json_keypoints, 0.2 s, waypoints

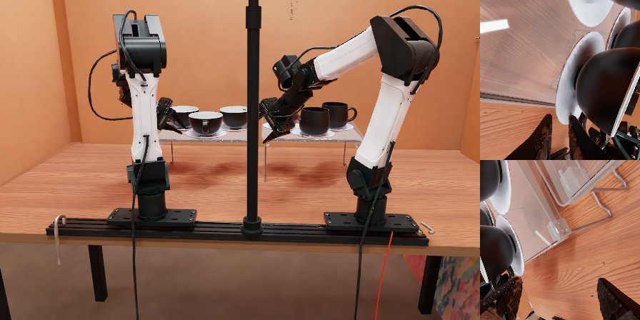R 273 0 184, 44 57 -69, -44 -54 -72, 61. L 302 239 181, 44 -65 -61, 40 -47 79, 17. Camera -806 8 443, 95 5 -31, 5 -100 0
{"right": {"points": [220.2, -68.0, 267.1, 291.0, 21.9, 212.9, 255.6, -21.7, 154.7]}, "left": {"points": [248.9, 317.7, 255.1, 309.4, 230.8, 195.9, 294.5, 248.0, 166.8]}}

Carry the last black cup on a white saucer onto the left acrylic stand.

{"right": {"points": [202.9, -107.7, 290.2, 281.2, -12.4, 253.6, 244.7, -55.7, 180.2]}, "left": {"points": [235.5, 332.1, 274.6, 298.8, 244.6, 219.1, 285.0, 262.1, 188.6]}}
